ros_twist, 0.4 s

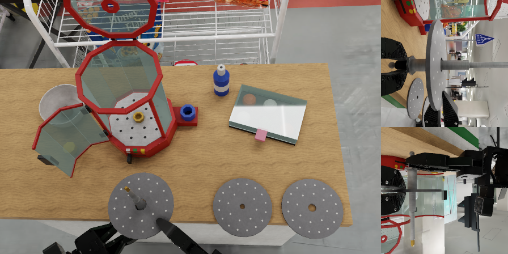R 279 -82 123, 62 78 1, 0 0 100, 5. L 318 -35 55, 62 -78 -6, -79 -62 0, 12. Camera 151 -204 851, 43 8 -90, 1 -100 -9

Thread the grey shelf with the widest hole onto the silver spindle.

right_twist: {linear: {x: 0.000, y: -0.001, z: -0.023}, angular: {x: 0.00, y: 0.00, z: 0.00}}
right_gripper: {position: 0.000}
left_twist: {linear: {x: 0.000, y: 0.000, z: 0.000}, angular: {x: 0.00, y: 0.00, z: 0.00}}
left_gripper: {position: 0.000}
